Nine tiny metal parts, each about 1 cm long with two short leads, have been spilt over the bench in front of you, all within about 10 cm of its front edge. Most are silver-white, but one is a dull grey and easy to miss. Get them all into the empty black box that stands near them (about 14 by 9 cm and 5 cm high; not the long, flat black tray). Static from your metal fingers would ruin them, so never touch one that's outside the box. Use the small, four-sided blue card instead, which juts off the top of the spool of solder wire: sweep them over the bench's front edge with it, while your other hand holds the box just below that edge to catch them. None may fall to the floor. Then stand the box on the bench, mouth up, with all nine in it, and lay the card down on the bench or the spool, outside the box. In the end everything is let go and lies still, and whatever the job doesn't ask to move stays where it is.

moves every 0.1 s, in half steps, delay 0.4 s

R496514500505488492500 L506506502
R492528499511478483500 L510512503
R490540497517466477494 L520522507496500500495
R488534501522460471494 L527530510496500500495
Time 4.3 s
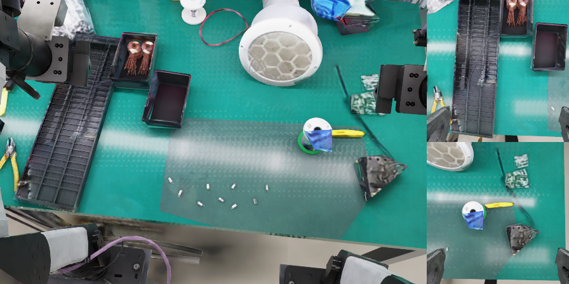C566 R577631327504588548599501490090 L437635342504589545600500490090

R489530509528456468494 L533538516494500502492
R487530515530452466500 L537548520492498502495
R485530517530452466495 L540552524492496502492
R483526519530450466500 L542556525492496502495
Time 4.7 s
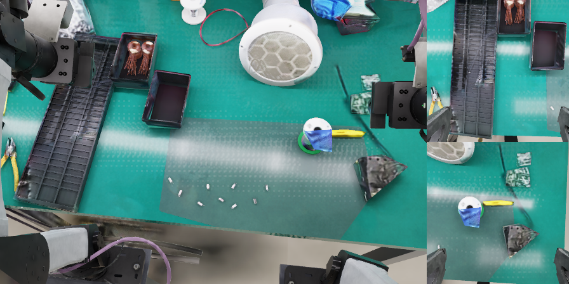C566 R576639325505586551600494500084 L440638343505590544599500488086

R481524519530450468494 L540556526492494502492
R479526519530448468500 L542556525494494502495
R479526517530448468495 L542556525494494504492
R479526517530448468500 L542556525494494504495
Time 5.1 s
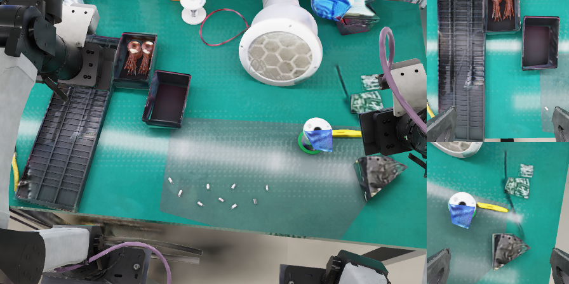C566 R575647324506580560596478519079 L448645345506592540599500485076

R481524517532448468495 L542556527492496504492
R479524515532448468500 L542558525492496502495
R479526513532448468495 L542558523492496502492
R477524513532448468500 L543558521492496502494
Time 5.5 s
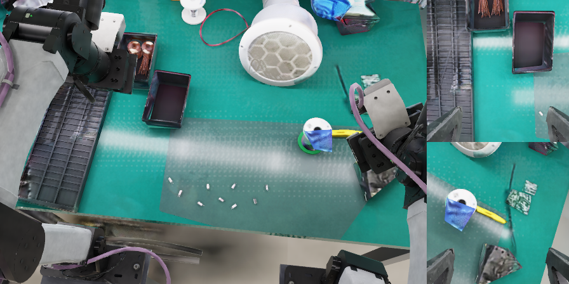C566 R572655324502572569585463537073 L456654348505593536599501484067

R477524513532448468494 L543558521492496504492
R475524512530448468500 L543560521492496504495
R473524512532446466495 L543560521492496504492
R473524510532446466500 L543560521492496504494
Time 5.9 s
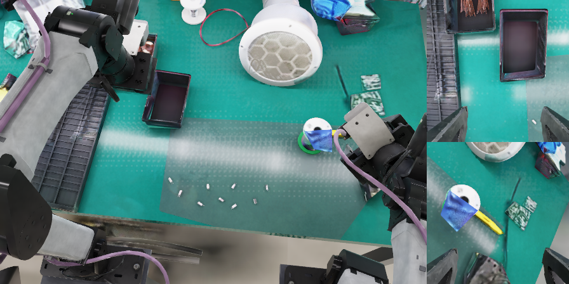C566 R570663324496565576569447549067 L464662351504595531599501483057

R472526508532446466495 L543558521492496504492
R474520508530448468500 L541552521492496504495
R476510507527458476500 L529532520496496502500
R478508507525462478500 L525522520500496502495
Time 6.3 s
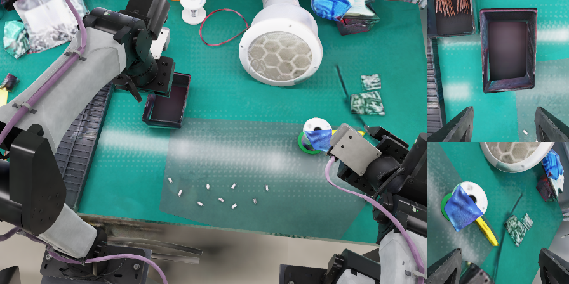C566 R568671324488558581549433556061 L472671354503596526598502482048

R478508505523464481500 L521516519500496502495
R478512503519466483500 L523518517
R480510501517472487500 L519518513
R482508501515474487493 L513516511498498504500
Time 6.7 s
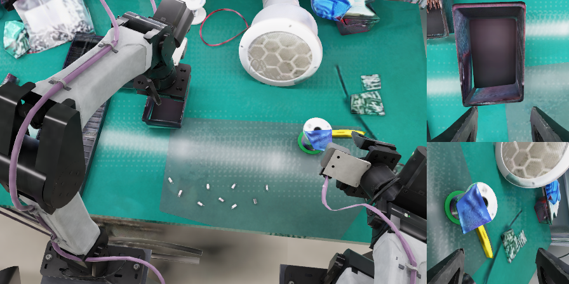C566 R566676324479552583528422556057 L477679356502598522598502482041

R484508499515476489493 L511512511
R484510499513476489500 L509510511
R482512497513478491500 L508512507498498502500
R482510497513478491500 L508512507
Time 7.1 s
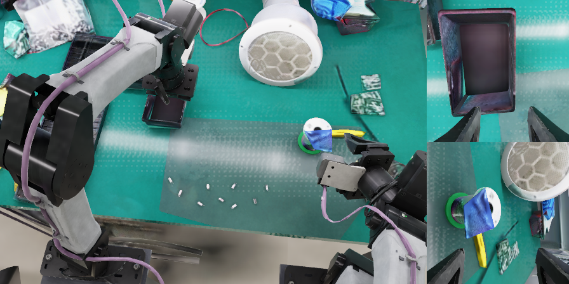C566 R565679324474549583515417554054 L481682357502598521598502482039

R484508497512480493500 L508510507
R488502499510484495500 L506506506
R488498499508488498500 L504502504
R488496497506490502500 L502500504
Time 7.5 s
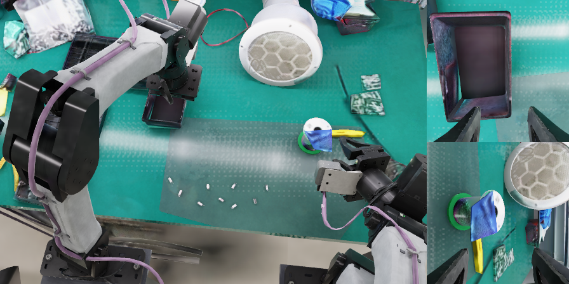C566 R564682324469547583506414551051 L482684358502598521598502482039

R488496495504492502500
R488498495502494504500
R488500495500494504500
R490500495500496504500 L496504498
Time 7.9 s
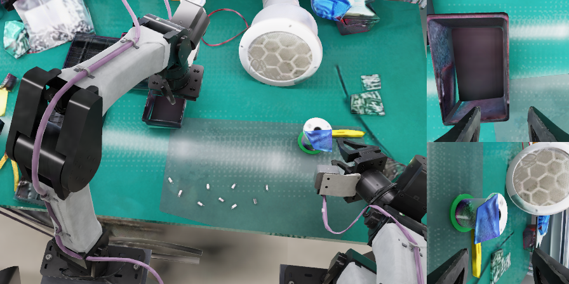C566 R564682325467546583501413549051 L483684359502598521598502482039

R492500497 L496502496
R494502496 L496502496
R496502498 L496500498
hold
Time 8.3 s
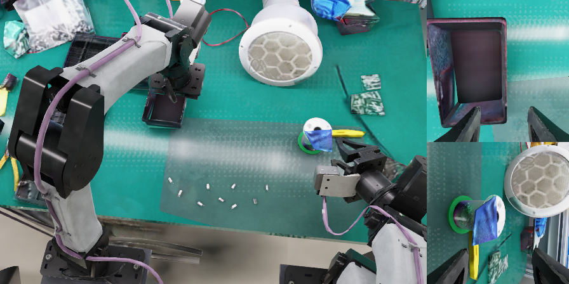C566 R563682324466545583500412548051 L483684360502598521598502482039

hold
hold
R500512504502498502500 L498516500490498507495
R499520508506496502500 L498530498481498513495
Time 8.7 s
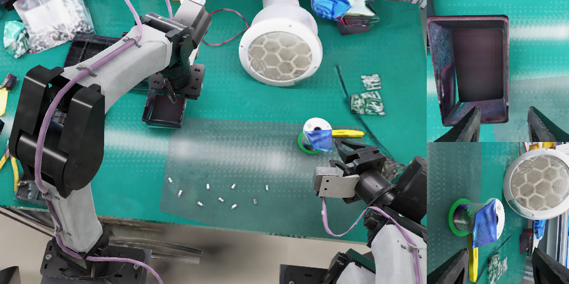C566 R562682324465544582501412548051 L483685359501598521598503482039

R497526514510494501500 L498548494473496520495
R495524520516492499500 L493556486467496524500
R498508528522492495500 L491550481471496520500
R498496534526492492500 L489542481479496515500
R499482540528494492500 L487534481487496509500
R499478540524496493500 L491528487492498504500
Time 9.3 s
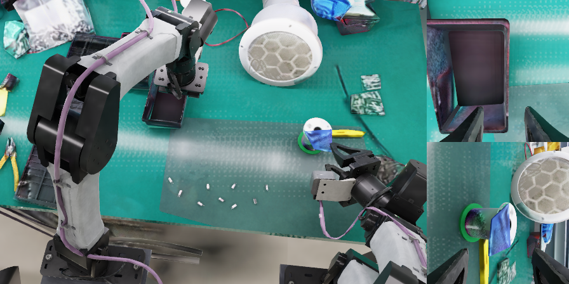C566 R561689323461545580503413550051 L484691361494599511598508483032

R498476536522498493500 L495530490
R498476534518500495500 L495536490
R500482532514504495500 L493542488
R500486532510506497500 L493546488
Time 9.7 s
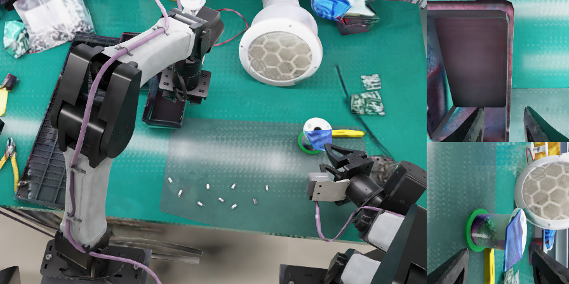C566 R559692327458541581501411545051 L483697360488599503598512484032

R506488526508506496490 L495534490498500502493
R511490519506508496490 L496524492498500502493
R515490515506508496484 L495514490498500502489
R513492513506506496489 L495512490498500502493
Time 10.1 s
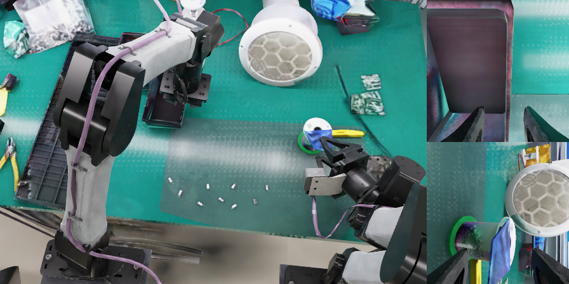C566 R557690330456536582499408540051 L483700360488599503598512483032

R513494511504506496484 L495512488496500502490
R513496509504506496489 L495512488496500502493
R510496507502506498484 L495510488496500502492
R508496505502504498489 L495508490498500502495
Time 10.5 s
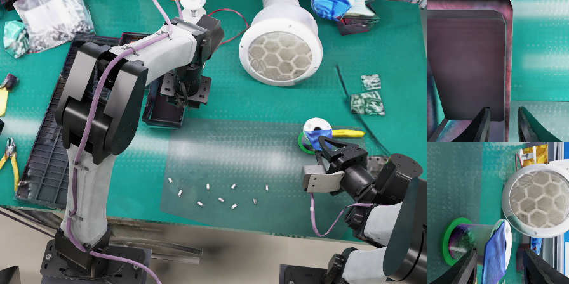C566 R557689331457535583499408538031 L483702360488599504598512484019

R506498502500502500484 L498504494498500500489
R504498500500502500490 L498500500500500500493
L500498502
hold
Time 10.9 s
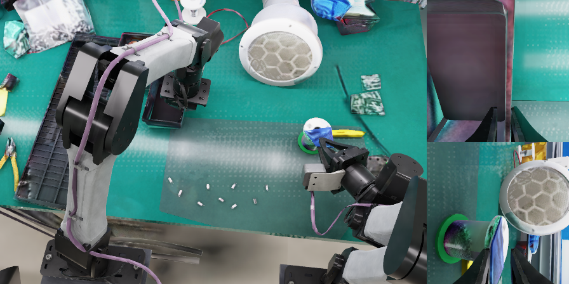C566 R558689332459534584499407537011 L482703359487599502598513483008

R496490498492500499500 L500488500
R492480499484500499500 L500476500
R488472499474500500500 L502462498
R482482493462498500500 L504448496
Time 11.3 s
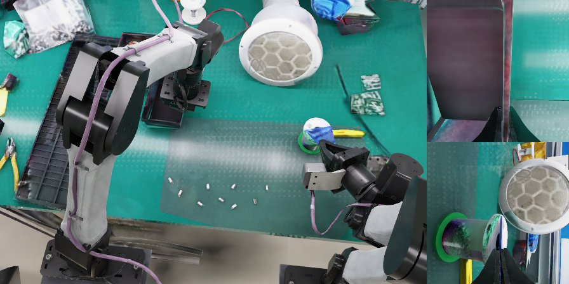C566 R558689332459534585499407537001 L482704358487599502598513483004

R479500483450500503500 L504434496
R479510477446500503500 L508424500
R482522475456500503500 L508432501506500496497
R488528475468500502500 L506440504506500496497
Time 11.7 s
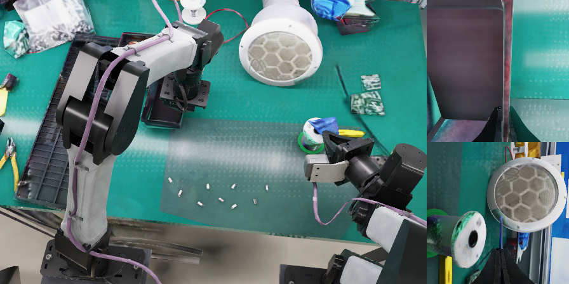C566 R558679335460536584496408538000 L482703357486599500598514483004

R493530476478500501500 L504450504506500496497
R495518484488498501500 L504456506506500496497
R496506492 L506460506508500496497
R496500496 L506460508508500496497
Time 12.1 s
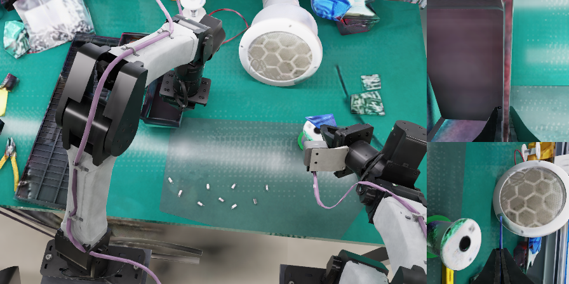C566 R556678334460551577498416554000 L482699357485599499597514483004

R496498498 L506462508508500496497
R498494502 L506474506506500496497
R498494502 L504490502
R498494502
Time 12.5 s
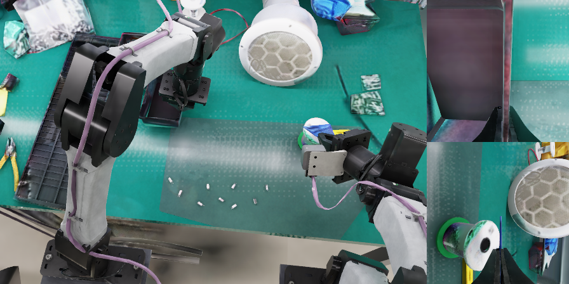C566 R556681332460555574499420559000 L482697357485599499597514483004

R498496502 L500506498
L500506498
L500506498
L500506500
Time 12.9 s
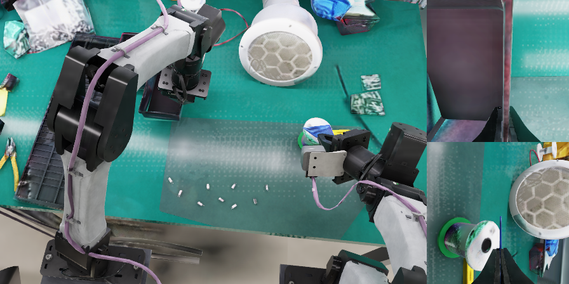C566 R556681332460555573498419559000 L483693358487599503598513483004

L500506500
L500506500
L500506500
L500506500
L500506500
L500506500
L500506500
L500506500
L500506500
L500506500
L500506500
L498504498
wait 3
R494502494490508503500 L501502478498508502497
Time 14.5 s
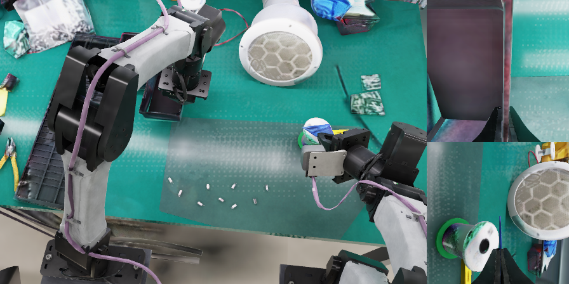C566 R556680332460554574498419559000 L483693358488599502598513483004

R488502493482514507500 L501502460498518502497
R487502489475522510500 L504496434500532500497
R493506486471528510500 L509480423504542498497
R503512486472526508500 L513464447510538493497
R503518484470528508500 L517464453511540491497
R503518484468528508500 L515474447510542493497
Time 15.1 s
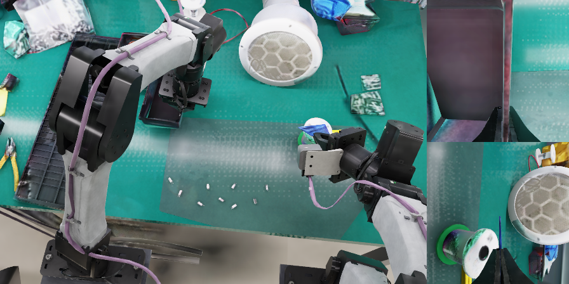C566 R552679332458556572500421561000 L482698351485599498596514477004

R503514486472526506500 L507482449508536496497
R503510486472526506500 L508480443506540496497
R503512484470528506500 L512478441508542494497
R503512484474526506500 L509480449508536496497
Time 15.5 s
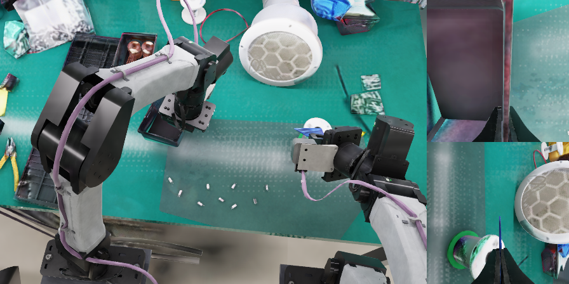C566 R550680330461562568509429570000 L484696339486599501590513459004

R503512484472526506500 L512480443506540496497
R503514482470528506500 L512482441506542496497
R505512484474524504500 L509486449506536496497
R503516484472526504500 L510484441506540496497
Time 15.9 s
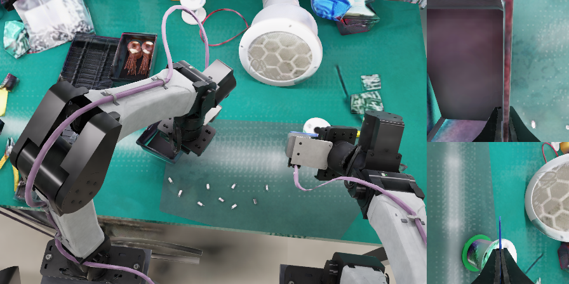C566 R547679329464568564517437576000 L484695327487599503581512442004

R503520480468528506500 L514486439506542494497
R503518482472524504500 L509488451506534496497
R503518484472526506500 L515488445504538496497
R501520482470528506500 L518488441504542496497
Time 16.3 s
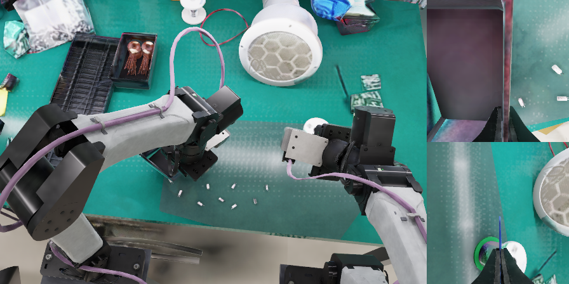C566 R546679328466572560525445580000 L485695317489599506568512428004

R503518484474524504500 L511490453504534496497
R503520482472526504500 L515490447504538496497
R501520482470528504500 L516490443504540496497
R497524480466530506500 L521492427504550496497
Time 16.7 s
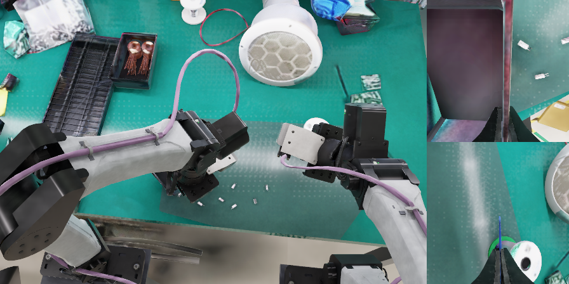C566 R544681327467578554534457583000 L487695306490599508553512416004

R495526478464530506500 L523492420504554494497
R497530478464532506500 L523492424504552494497
R497530476464532506500 L523494424502550494497
R497532478466532506500 L525496424502548494497
